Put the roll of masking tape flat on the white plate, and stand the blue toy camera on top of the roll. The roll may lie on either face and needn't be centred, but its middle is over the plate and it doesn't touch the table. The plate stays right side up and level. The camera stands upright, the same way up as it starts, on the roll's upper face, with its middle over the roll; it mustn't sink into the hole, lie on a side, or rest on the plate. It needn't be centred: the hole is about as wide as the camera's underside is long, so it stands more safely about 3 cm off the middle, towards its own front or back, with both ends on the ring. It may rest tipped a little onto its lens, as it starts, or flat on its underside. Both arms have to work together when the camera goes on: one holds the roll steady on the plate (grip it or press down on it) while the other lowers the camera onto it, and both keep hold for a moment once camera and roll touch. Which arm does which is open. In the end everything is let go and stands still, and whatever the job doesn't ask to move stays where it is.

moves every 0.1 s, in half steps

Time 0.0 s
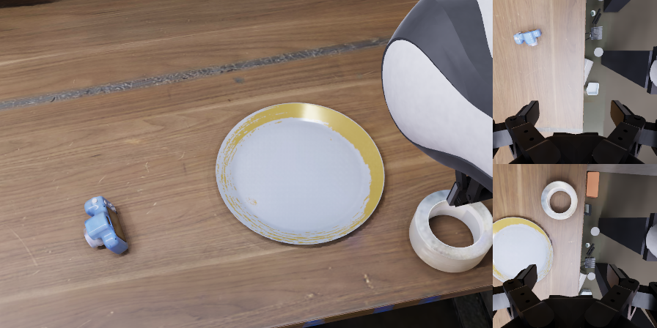C556 R550640341502600501526500403085e578554226 L431637316499600501521502402085e455554199

R506510508500500502465 L502510511501508496483
R513518513499498506465 L501518521499514494483
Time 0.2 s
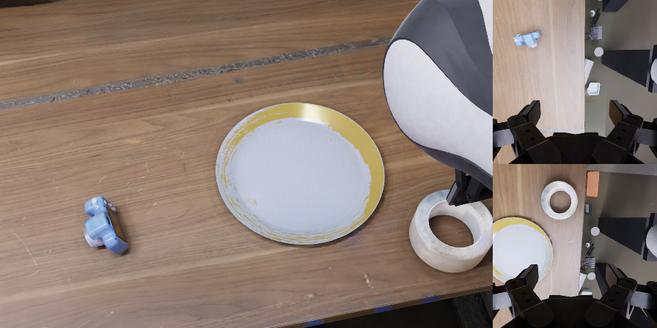C556 R551641342501600500526500403077e578554227 L432638317500600502517502401077e455554200

R523536526496496509468 L505538542499526487486
R529546533495496513477 L506546557500534484500
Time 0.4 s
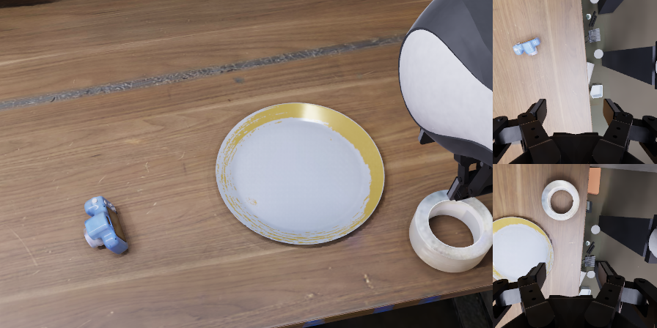C556 R553645344497600499527500404060e578552231 L432642321504600501506501400068e452551206

R537560543494496517486 L508558572501542478500
R544566549494494519495 L505564577499550475500
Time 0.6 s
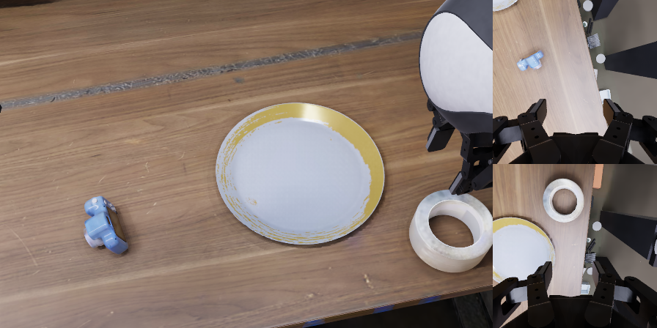C556 R558651348491600496529499404050e578550238 L433649328512599500489501401068e447548217

R549574554493494521500 L508568582500552473500
R546576560493494521500 L508568584500552473500
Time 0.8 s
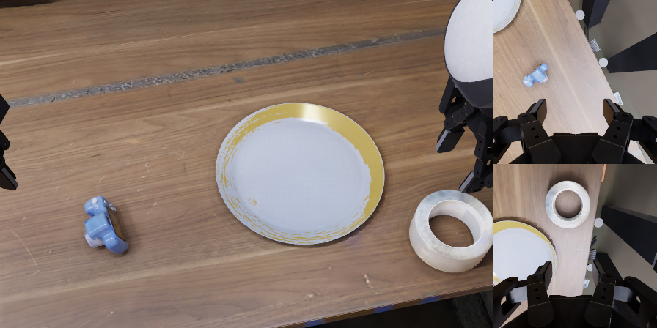C556 R563659353484598494531499405050e577548249 L434656336521598496470502405068e444546232

R544578559493492521500 L510566582499552475500
R543578557493492521500 L509566580499552475500
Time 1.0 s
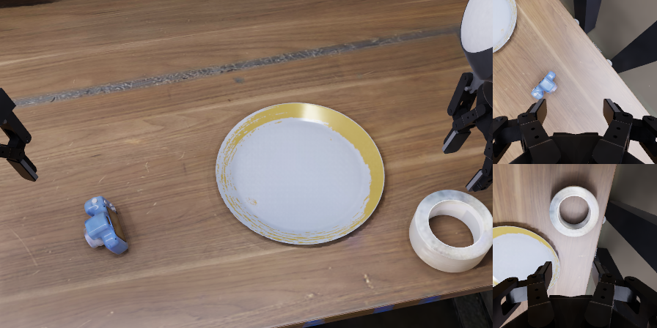C556 R568667359477597490534499406050e577546262 L435663344528596491452506412068e443547247

R541576554493494521500 L511568580497552475500
R541576552493494521500 L509570578498552473500
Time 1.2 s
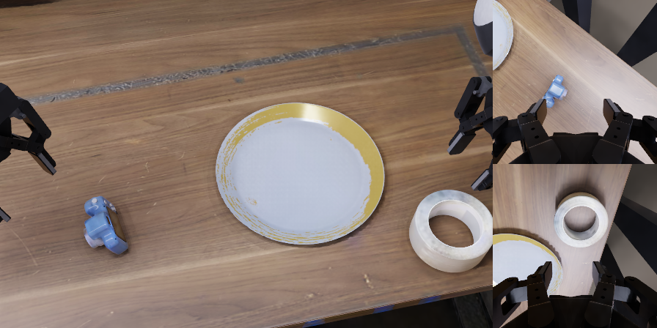C556 R571673362472595488535499406050e575547272 L435669350533594486440509420068e443550259

R535572547494492519500 L510570572499550475500
R527568543494494519500 L512568566499548475500
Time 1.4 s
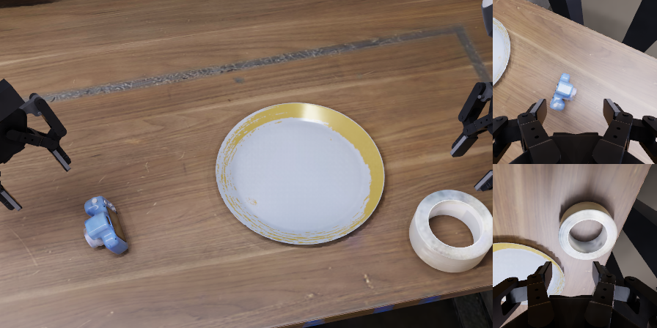C556 R575681367466593485538499407050e572550285 L436677357537590479427515433068e443556273

R519560533495496515500 L513562552499542479500
R515554526497496514500 L513556544498536481500
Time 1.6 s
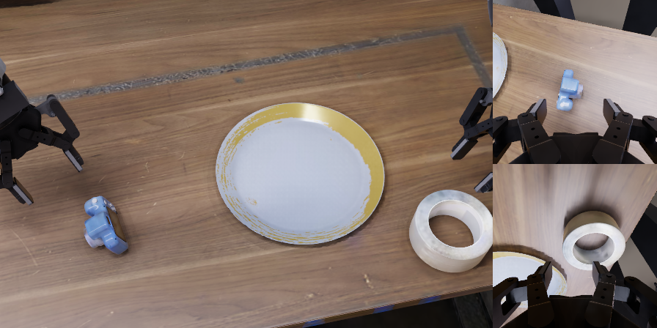C556 R578689371460590482539499408050e571554298 L438685363541587471417521448068e441564285

R501544515497496512500 L515546526499528485500
R494538507498498510500 L516540510501524488500
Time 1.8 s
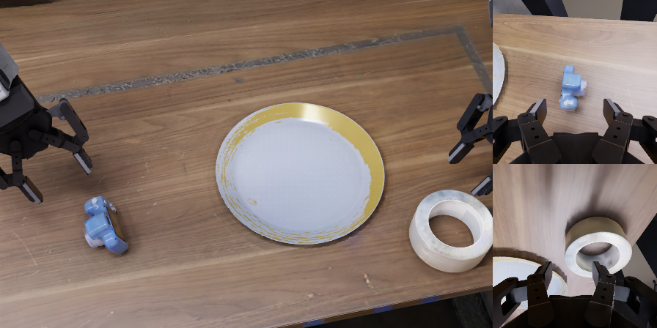C556 R578694372457588481541500409050e570557303 L440690365542584467414526457068e441569291

R491528502496498507500 L513528499500516490500
R492520500 L508520494499512494500
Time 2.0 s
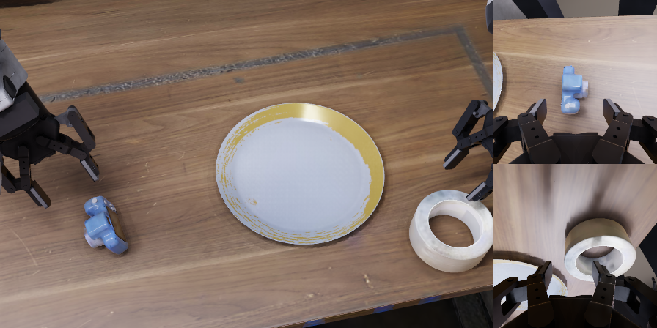C556 R577697372455587479541500409050e570559306 L441693365542583464412528461068e440571293

R494508501 L502508498501506496500
hold
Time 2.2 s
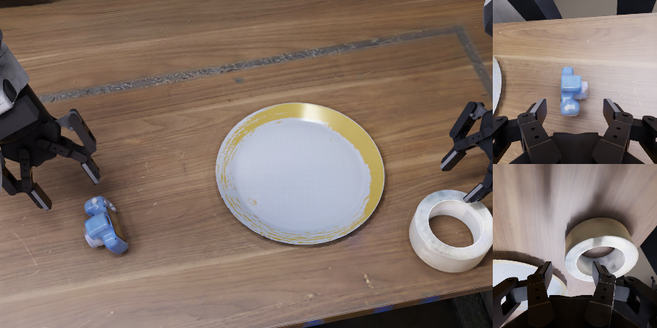C556 R576697372455587479541499409050e570559306 L441693365542583464412529463068e440571293

hold
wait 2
R494512499 L508514494
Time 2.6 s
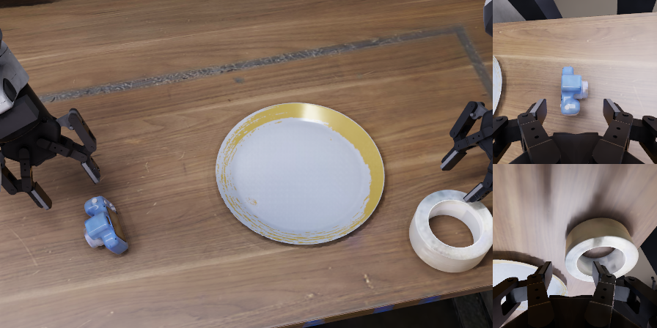C556 R576697372455587479541500409050e570560306 L441694365543583464412529463068e440571293

R489524495 L515528489
R479544491 L525550479
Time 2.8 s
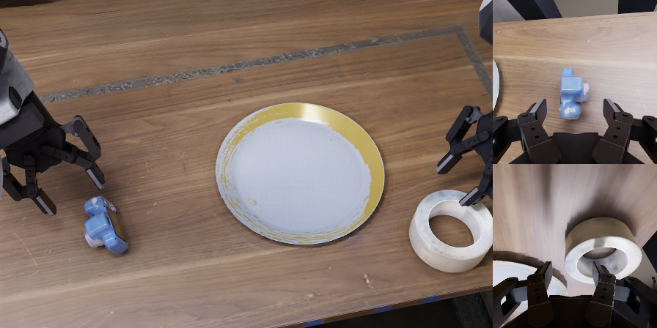C556 R575699371455587479541500409050e570560307 L443696363543583464412529463068e440572293

R476552490 L530562476
R477550493 L528558476
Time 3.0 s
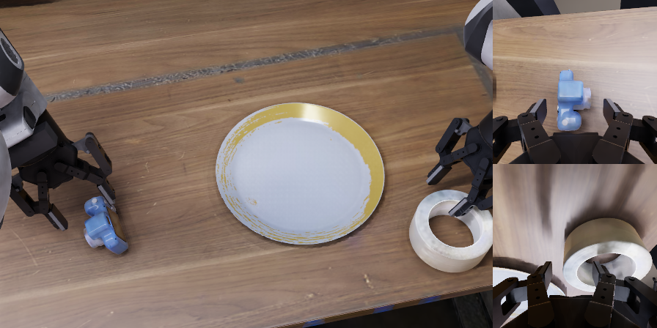C556 R573704370455587479541500409050e569562309 L446702361543583464412529463068e441573294

R481540494 L525548481
R486526497 L515530489
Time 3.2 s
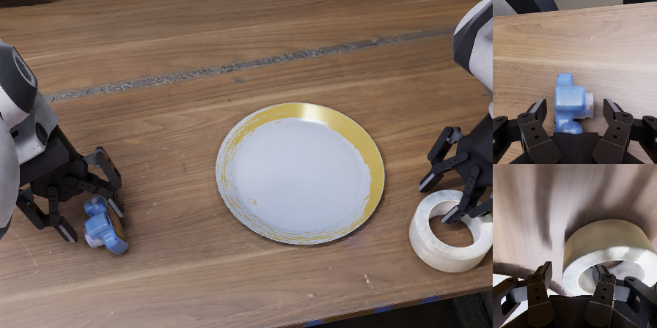C556 R571708369455587479541500409050e568563312 L448707359543583464412529463068e442574295

R491520496 L512524492
R496510499502500500460 L505512497500500500460
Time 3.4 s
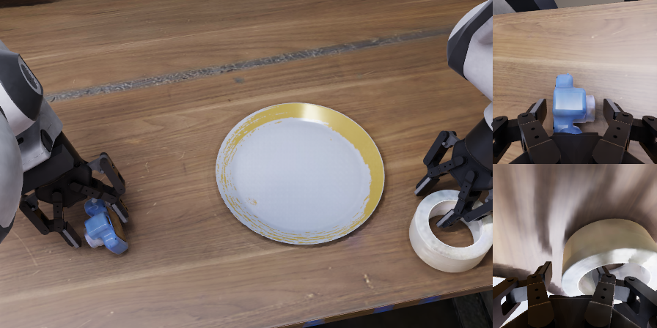C556 R569710368455587479541500409048e567564313 L449709358543583464412529463067e442574296

R500506500502500500460 L502506498500500500460
R500502502500500500460 L500500502500500500460
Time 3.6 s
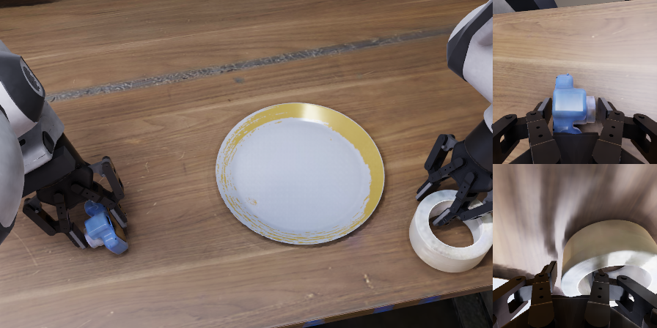C556 R570711368454587480541501409034e567564313 L450710358543583464412529463051e442574296

R500500502500500500462 L500500500500500500460
R500500502500500500471 L500500500500500500460
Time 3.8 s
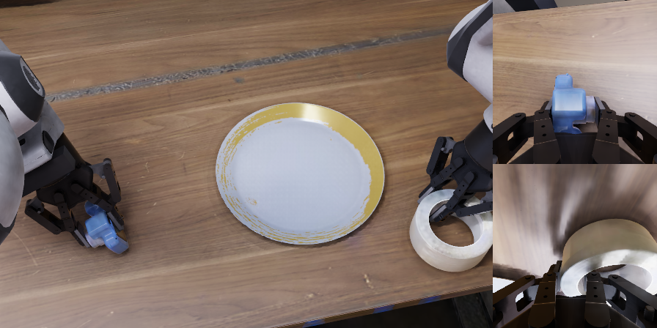C556 R569711369454587480541501409023e567564313 L450710358543583464412529463042e442574296

R500502500500500500476 L500500500500500500460
R500500500498500500476 L500500500500500500460
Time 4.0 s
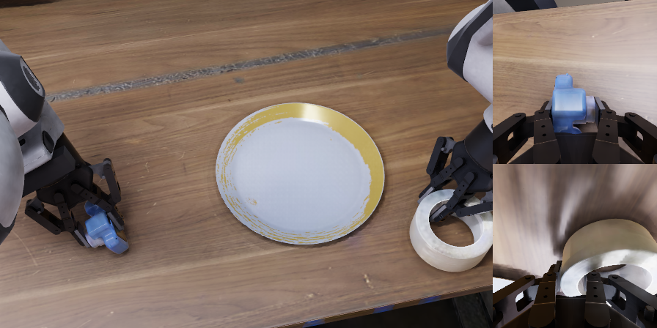C556 R569711369454587480541501409023e567564313 L450710358543583464412529463042e442574296

R500500500500500500477 L500500500500500500460
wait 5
R500502500
R500492500 L500486500
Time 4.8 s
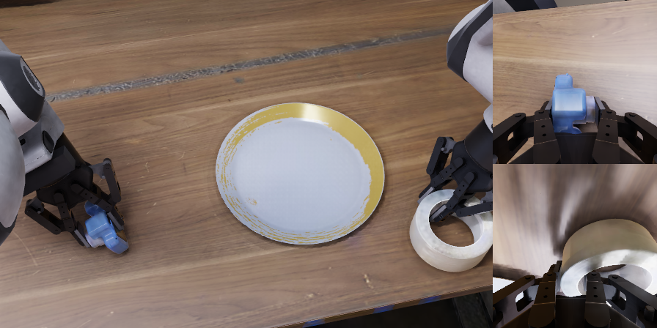C556 R569711369454587480541501409023e567564312 L450710358543583464412529463042e442574296

R500484500 L500470500
R500470500 L500442500
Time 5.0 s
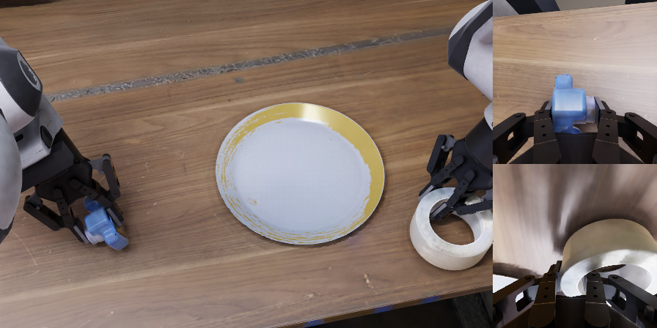C556 R569710369454587480541501409023e567564312 L450707358543583464412530463042e442573295

R500462498 L498428498
R500462498 L497432495
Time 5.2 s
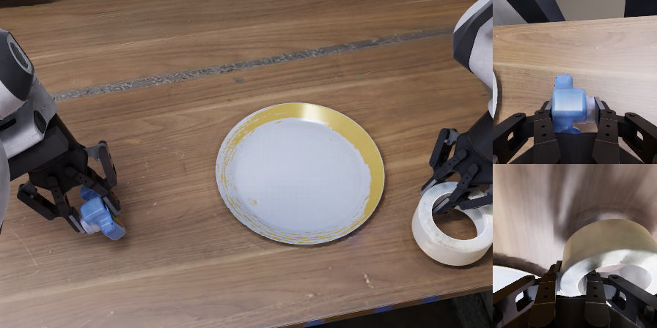C556 R569705369454587481541501409023e568561309 L450698358543583464412530463042e442569291

R500468498 L497442495
R500476498 L499462496
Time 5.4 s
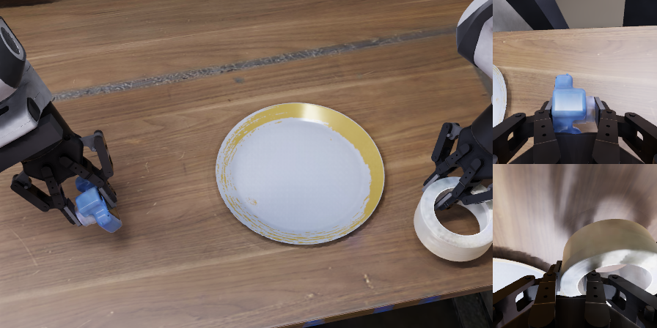C556 R569702369454587481541501409023e568560307 L450693358543583464412530463042e442566288

R500480498 L498468498
R500488498 L498484498
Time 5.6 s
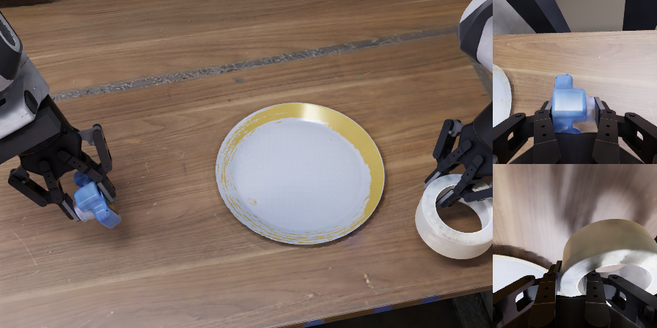C556 R569701369454587481541501409023e569559306 L450690358543583464412530463042e442565287

R500496498 L497496497
L497502497
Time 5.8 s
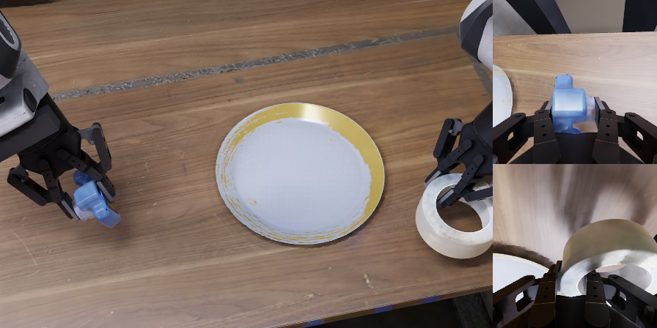C556 R569700369454587480541501409023e569559305 L450690358543583464412530463042e442565287

L498502500
L498502500
hold
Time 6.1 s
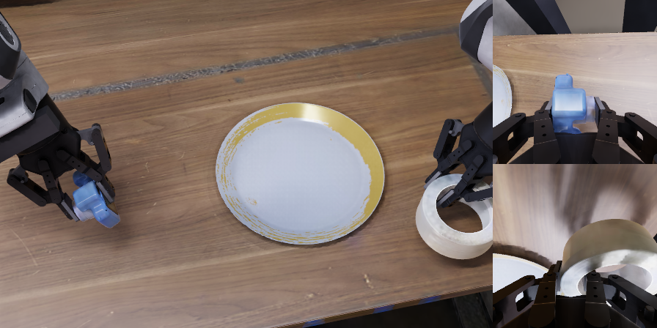C556 R569700369454587480541501409023e569559305 L450690358543583464412530463042e442565287

R486500507 L513500505500492502490
R472500514 L529498509500484502490
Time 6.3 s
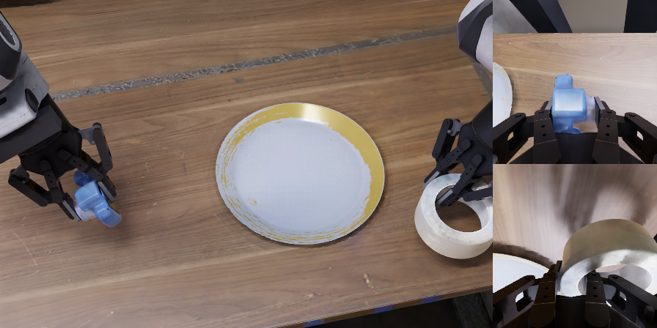C556 R568700369455587480541501409023e568559306 L451690358544583465413529459042e443565286

R447502525 L560496516500468500490
R433506532 L578496518500458500490
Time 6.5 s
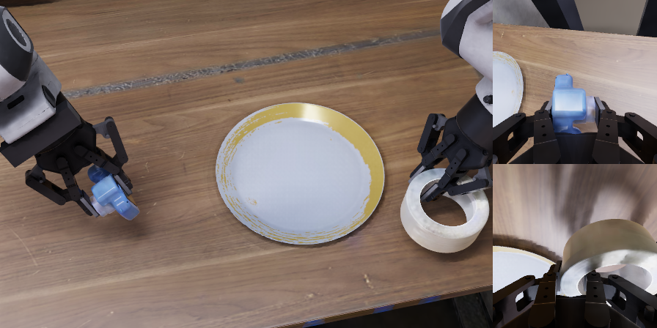C556 R562700372454587480541500409023e566560306 L458689360548583471419529448042e444564285

R414508544 L595496524502446500490
R404506552 L607494526500440502490
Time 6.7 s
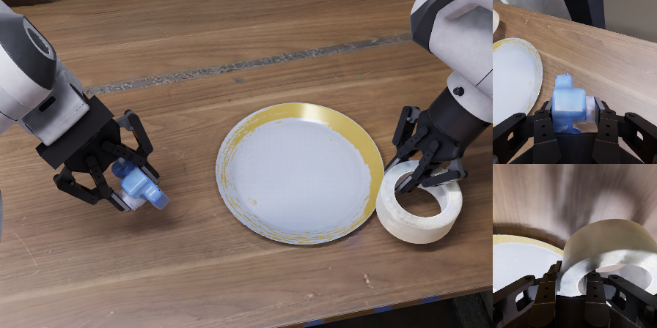C556 R553701376455587480542500409023e563561308 L468689363553583481432528433042e446562282

R395506556 L613492528502438500490
R397506555 L611492527502440500490
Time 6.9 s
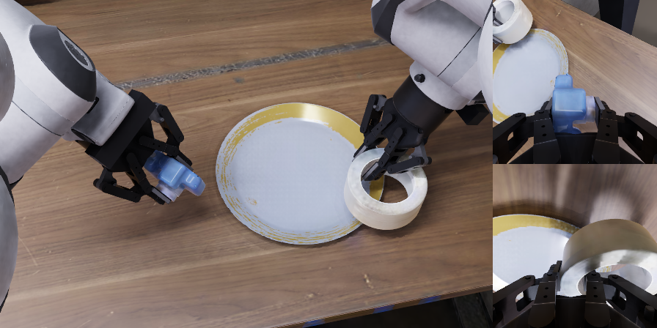C556 R542702382455587480542500409023e560563311 L480688366556583494449529419042e450560279

R405508550 L604496528502440500490
R411508548 L603496527500440502490
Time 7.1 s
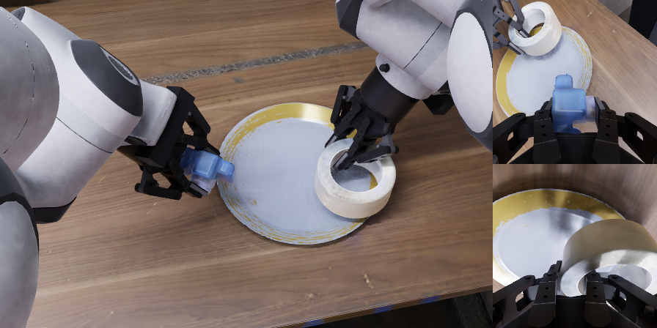C556 R532702387455587480542500409023e557566313 L491687369556583506468528410042e453558277

R425510541 L593498525500448502490
R432512536 L581502522502454500490
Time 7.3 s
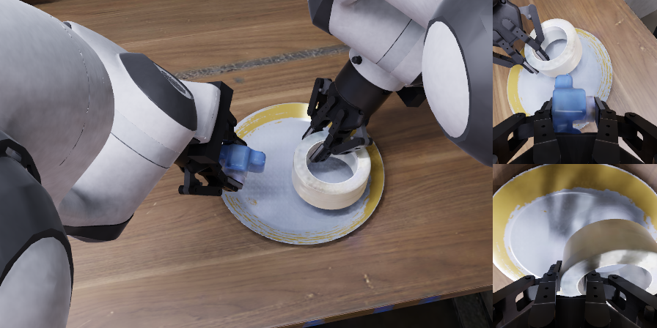C556 R525703390455587480542500409023e554569316 L501687372553583516485528405042e457558277

R448512529 L562506518500470500490
R455510527 L553512518500482500490
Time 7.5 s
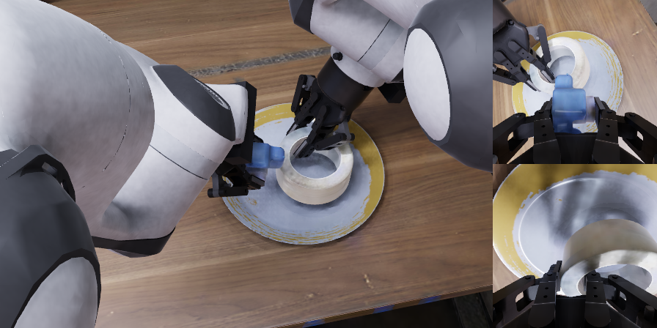C556 R520704392455587480542500409023e552570317 L505687372552583521493529404042e459559277

R469506518 L541508518500492500490
R477506513 L529506515
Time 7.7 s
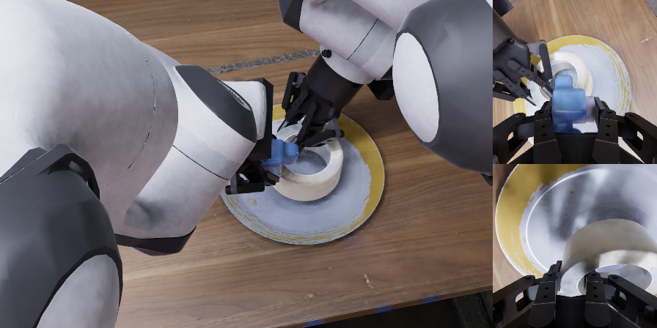C556 R517705394455587480542500409023e551572318 L510688375551583522496528404042e461561279

R488502506 L514504503
R497502505 L503500503
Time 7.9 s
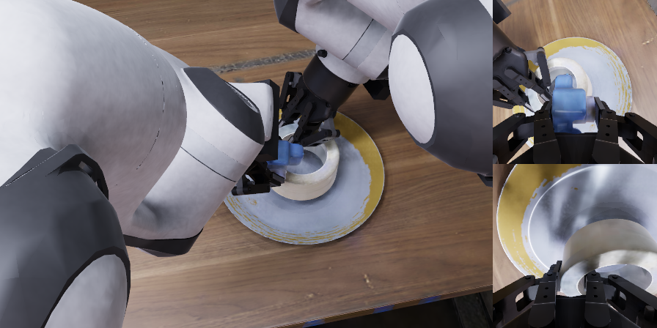C556 R515706395455587480541500409023e550573319 L512689375551583523496528404042e462561279

hold
hold
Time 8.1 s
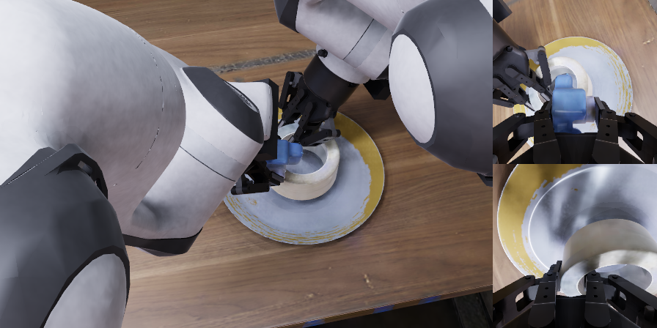C556 R516706395455587480541500409023e551573319 L512689375551583523496529404042e462561279

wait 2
R498510500 L514504501
R500522500 L527508500
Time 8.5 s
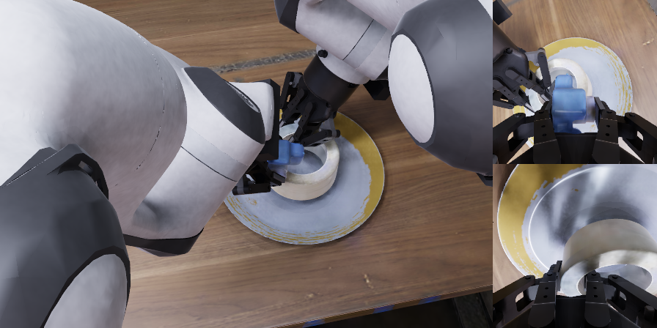C556 R516707395455587480541500409023e550573319 L513689375551583523496528404042e463562280

R500526500 L547518502
R500520502 L555524502
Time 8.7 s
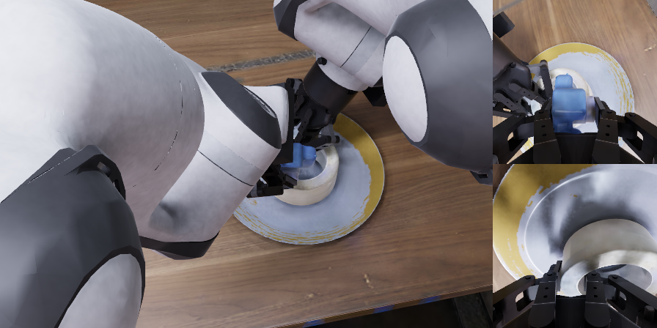C556 R516710395455587480541500409023e550575321 L518691374551583522496528404042e464563281

R498508502 L544532506
R498506502 L527534508
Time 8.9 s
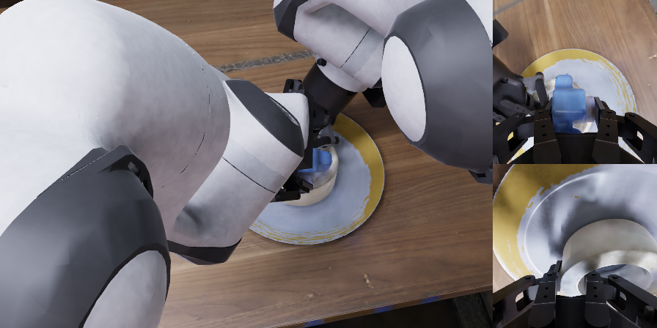C556 R516710395455587480541500409023e550575321 L522693374551583522496528404042e466565283

R500506500 L508528508
R500506500 L505520507
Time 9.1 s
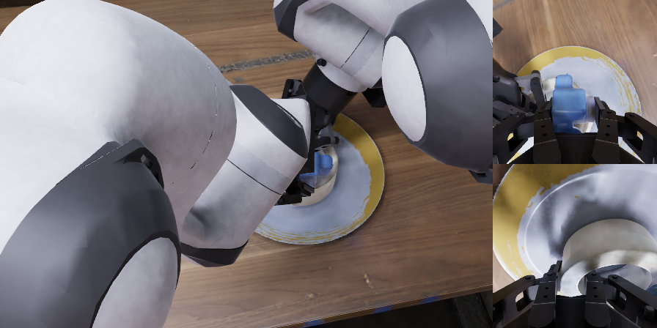C556 R516710395454587480541500409023e550575321 L523697375551583522496528404042e467567286

R500506500 L501512504
R500506500 L499510504
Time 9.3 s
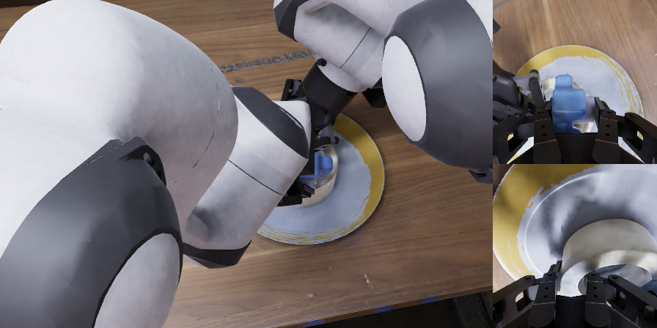C556 R516710395454587480541500409023e550575321 L523698375551583523496528404042e467568286

R500506500 L501508504
R500506500 L502512502
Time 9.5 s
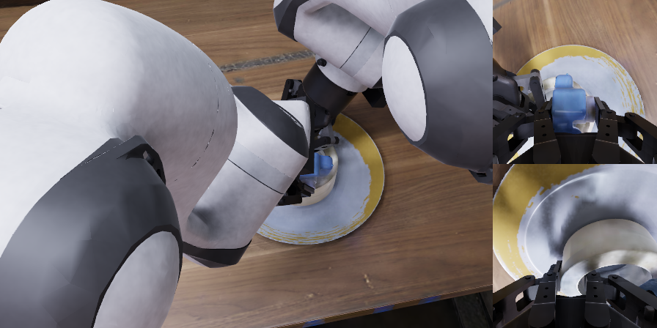C556 R516710395454587480541501409023e550575321 L523698376551583523496529404042e467568287

R500506500 L500510502
R500506500 L500510500
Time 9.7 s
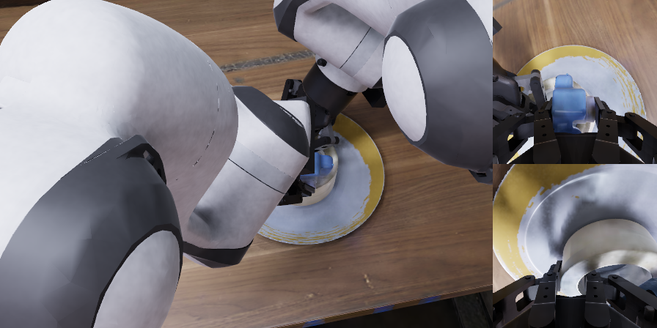C556 R516710395454587480541501409023e550575321 L523698376551583523496529404042e467568287

R500506500 L500510500
R500506500 L500510500
R500506500 L498510500
R500506500 L498510500
R500506500 L500510500
R500506500 L500510500
R500506500 L500510500
R500506500 L498510500
R500506500 L498510500
R500506500 L500510500
R500506500 L500510500
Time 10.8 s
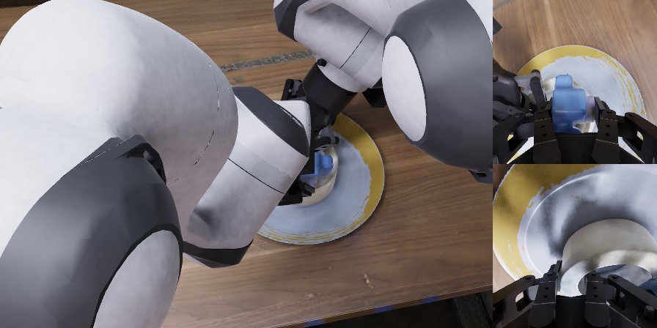C556 R516710395454587480541501409023e550575321 L523698376551583523496529404042e467568287

R500504500500500500519 L498508500500502500522
R500504500500500500519 L498508500500502500522
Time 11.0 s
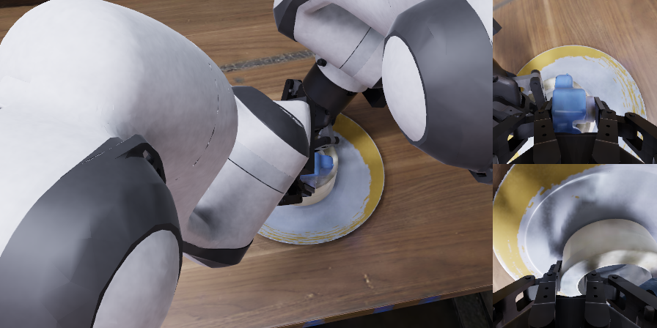C556 R516710395454587480541501409027e550575321 L523698376551583523496529404046e467568287

R500502500500500500519 L498506500498500500522
R500498500500500500512 L502500500498500500515
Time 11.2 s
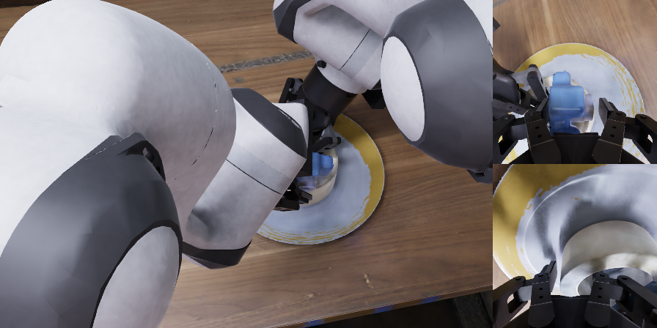C556 R516711395455587480541500409039e550576321 L523699376551583522496528404058e467569288

R507478506 L492478498500500500506
R517460508 L479464491
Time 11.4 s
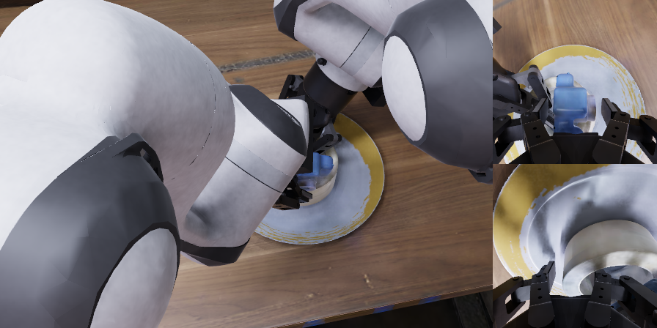C556 R516709396454587480541501409042e551575321 L522697376551583523496529404064e466567286

R534432512 L461438481
R544418514 L452426475
